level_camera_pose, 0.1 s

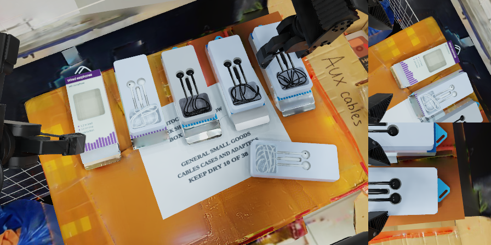R 215 658 401, -6 99 16, 96 1 27, 72. L -216 524 174, 4 93 37, 99 0 -12, 99. Camera 698, 0 94 35, 100 0 0
R554665350494599516596501527072 L446631294504593537599500488099

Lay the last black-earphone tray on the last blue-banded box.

R554666350495599516596500527085 L453633293508592538598500479099
